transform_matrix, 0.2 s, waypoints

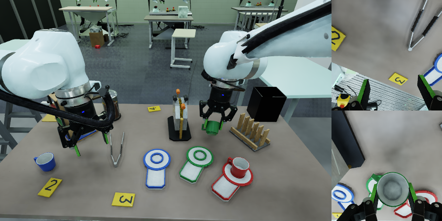R 486 -181 97, -13 9 -99, -14 -99 -7, 55. L 325 232 129, -10 -8 -99, 60 -80 0, 85. Camera -94 1 563, 83 1 -57, 1 -100 1
right matrix: 0.982 -0.135 -0.128 0.486 -0.124 -0.988 0.092 -0.181 -0.139 -0.074 -0.988 0.097; gripper: 0.055
left matrix: 0.797 0.596 -0.103 0.325 0.590 -0.803 -0.081 0.232 -0.131 0.004 -0.991 0.129; gripper: 0.085

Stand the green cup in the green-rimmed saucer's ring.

right matrix: 0.958 -0.265 0.113 0.459 -0.270 -0.963 0.025 -0.164 0.102 -0.054 -0.993 0.095; gripper: 0.015
left matrix: 0.660 0.750 -0.053 0.333 0.747 -0.662 -0.062 0.296 -0.082 0.002 -0.997 0.130; gripper: 0.080
